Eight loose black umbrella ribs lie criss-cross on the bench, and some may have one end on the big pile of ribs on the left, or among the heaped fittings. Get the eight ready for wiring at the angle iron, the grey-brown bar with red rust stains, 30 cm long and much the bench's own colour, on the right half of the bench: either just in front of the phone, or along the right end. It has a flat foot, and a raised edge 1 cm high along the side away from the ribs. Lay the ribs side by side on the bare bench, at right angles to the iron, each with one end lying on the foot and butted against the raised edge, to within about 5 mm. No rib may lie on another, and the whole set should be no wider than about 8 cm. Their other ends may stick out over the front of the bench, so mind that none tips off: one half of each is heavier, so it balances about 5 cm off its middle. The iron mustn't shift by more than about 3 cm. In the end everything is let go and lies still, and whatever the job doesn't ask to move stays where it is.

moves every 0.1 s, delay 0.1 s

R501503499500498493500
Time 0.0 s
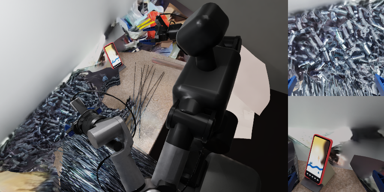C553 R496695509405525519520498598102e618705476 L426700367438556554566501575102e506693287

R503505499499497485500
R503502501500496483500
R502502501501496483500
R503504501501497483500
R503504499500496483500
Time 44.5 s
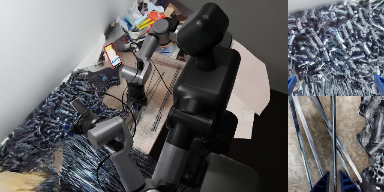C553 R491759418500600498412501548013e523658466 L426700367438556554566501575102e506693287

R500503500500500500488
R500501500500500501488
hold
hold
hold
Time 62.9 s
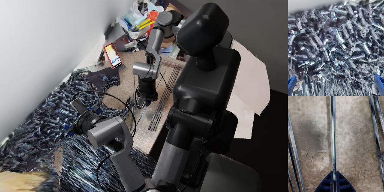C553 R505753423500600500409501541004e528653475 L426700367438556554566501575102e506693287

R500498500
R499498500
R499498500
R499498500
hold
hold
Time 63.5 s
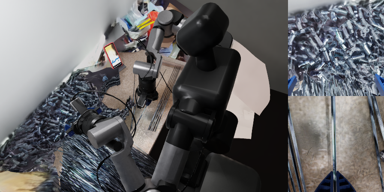C553 R505752423500600500409500540004e528652476 L426700367438556554566501575102e506693287

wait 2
R511497509
R523494518500499500497
R521495516
R522499515499498500497
R527501518
R530502518499499499497
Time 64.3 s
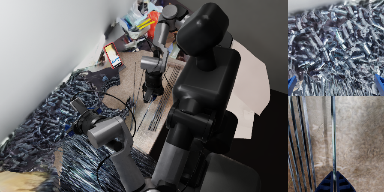C553 R514750430499600499408499538004e534650483 L426700367438556554566501575102e506693287

R522509513
R514515511
R512515509
R509512506
R507510504
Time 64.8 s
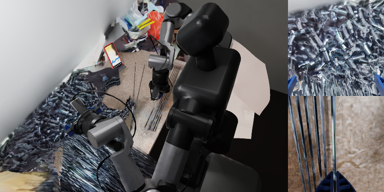C553 R522754437499600499407500538004e541651490 L426700367438556554566501575102e506693287

R505509504
R504508503e505512505
R503508503e505513505
R502506502
R502504504
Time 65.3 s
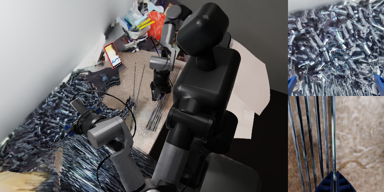C553 R524758438500600499407500538004e543655492 L426700367438556554566501575102e506693287

R502504505
R503504504
R502503502
R502502500
hold
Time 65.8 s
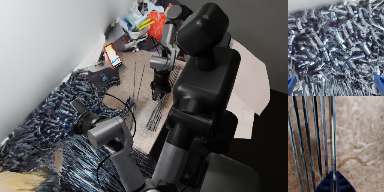C553 R525759440500600499407500538004e544656493 L426700367438556554566501575102e506693287

hold
R501501500500499500514
R501501500500499500509
R501501499500499500505
hold
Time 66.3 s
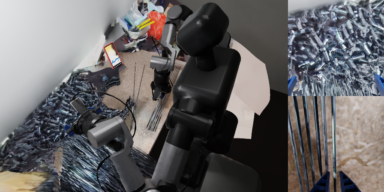C553 R525759440499600499407500537013e544655493 L426700367438556554566501575102e506693287

hold
hold
R498486500500498500500
R495473501500497500500
R477478505500495501500
R465490507500492501500
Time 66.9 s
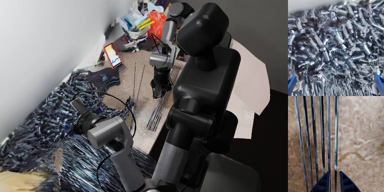C553 R524754440501600498406501533013e544652493 L426700367438556554566501575102e506693287

R462495508501493501500
R463497507501494501500
R463499508500494501500
R463500508500493501500e491507493
R462501507500493501500
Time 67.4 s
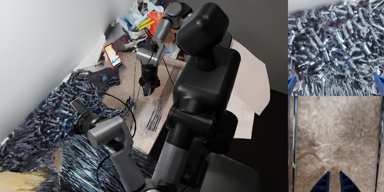C553 R506752444501600499402501518013e540651490 L426700367438556554566501575102e506693287

R466502506500494500500
R471501506500496500500
R477500505500497500500
R482500504500497500500
R485500503501497500500
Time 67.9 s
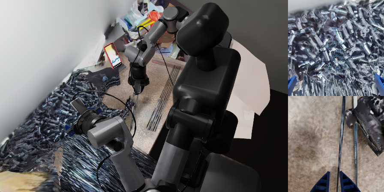C553 R492753447501600498400501507013e536654485 L426700367438556554566501575102e506693287

R488500503
R490500502500499500500
R491499502500498501500
R493499501
R493500501
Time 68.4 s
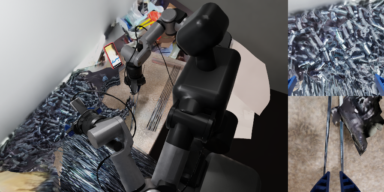C553 R487753448500600499400500503013e534655483 L426700367438556554566501575102e506693287

R492500501500499500500
R493500501
R496499501
hold
hold
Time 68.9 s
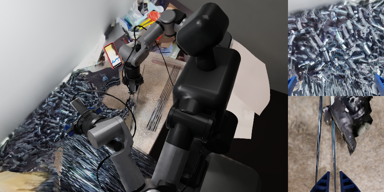C553 R484753448500600499400500502013e532656482 L426700367438556554566501575102e506693287

hold
R499506500
R500511500
R501512500500499500500
R500510501
R500507501
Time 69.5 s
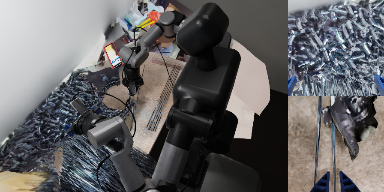C553 R484757448500600499400500502013e532658481 L426700367438556554566501575102e506693287

R500506501
R500506500
R500507500
R500508500
R500505501
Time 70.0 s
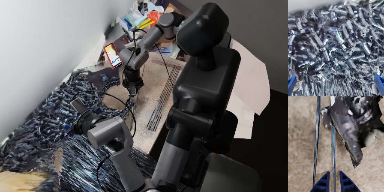C553 R484760448500600499400500501013e532660481 L426700367438556554566501575102e506693287

R500502501500500500488
R499501501500500500488
hold
hold
hold
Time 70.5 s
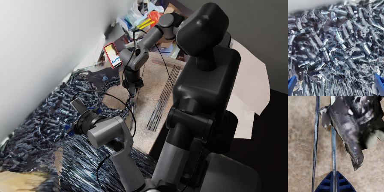C553 R484760448500600499400500501004e532660481 L426700367438556554566501575102e506693287

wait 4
R507496500
R515492499
R519476499
R519463498
R509473498
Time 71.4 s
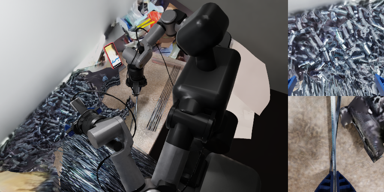C553 R490755448501600499400501502004e534657484 L426700367438556554566501575102e506693287

R501490499
R500498500
R500498500
R500498500
R500498500
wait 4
R515499499500505500497
R530498497500511500497
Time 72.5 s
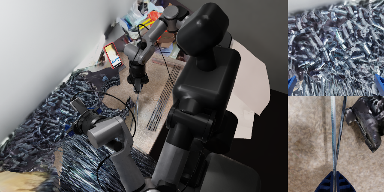C553 R493750447500600499400500503004e537652486 L426700367438556554566501575102e506693287

R525499497500507500497
R525499495500507500497
R531499494500511500497
R530500494499509500497
R530503493499509500497
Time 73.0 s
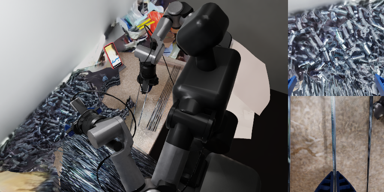C553 R507749445500600499403500523004e542650491 L426700367438556554566501575102e506693287

R533505492500510499497
R531506492500508499497
R523511497500504500497
R517515501
R515514502499501499497
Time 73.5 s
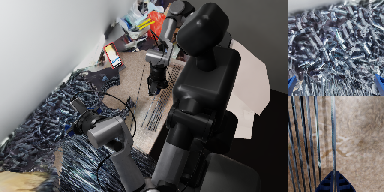C553 R520752442499600499407499536004e545651494 L426700367438556554566501575102e506693287

R511511501
R507510502
R505509502
R504508503
R503507502
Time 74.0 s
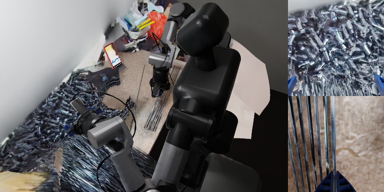C553 R523757444499600498407500536004e547654495 L426700367438556554566501575102e506693287

R502506502
R502505503
R502504505
R502504505
R502503503e504506503
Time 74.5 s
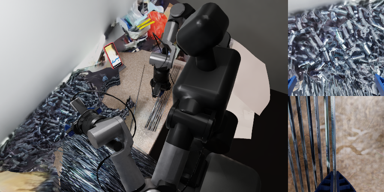C553 R524759445499600498407500537004e548655496 L426700367438556554566501575102e506693287

R501502501e502506502
hold
hold
hold
R500501500500500500514
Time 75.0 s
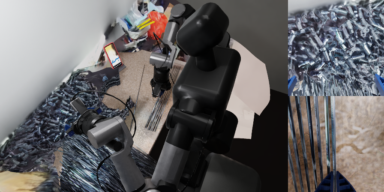C553 R525759446500600498407500537004e549656496 L426700367438556554566501575102e506693287

R500500500500500500509
R500500500500500500505
hold
hold
hold
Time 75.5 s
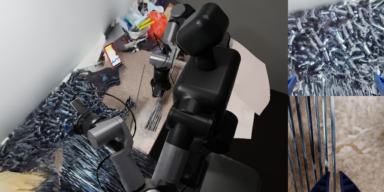C553 R525760446500600498407500537013e549656496 L426700367438556554566501575102e506693287

R499488500
R497477499500498500500
R480479496501495501500
R468487494501494501500
R471492494500496501500
R471497495500496501500
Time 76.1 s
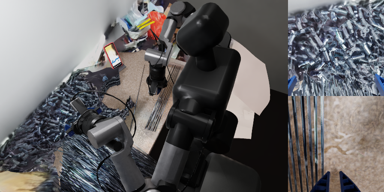C553 R518752444500600499405501531013e545652494 L426700367438556554566501575102e506693287

R466500493501495500500
R468501493501496500500
R469501493500496501500
R472501494500496501500
R474500495500496500500
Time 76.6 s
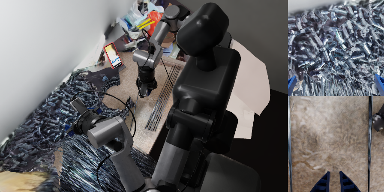C553 R503753441500600499403501523012e538654487 L426700367438556554566501575102e506693287

R479500496500497500500
R483500496500498501500
R487500496
R489499497501498500500
R491499498e494495492
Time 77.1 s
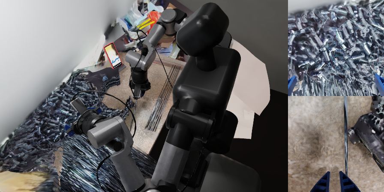C553 R494753439500600499402501518012e533655482 L426700367438556554566501575102e506693287

R492499498
R492500499
R493500498500499500500
R493500498
R495499499500499500500
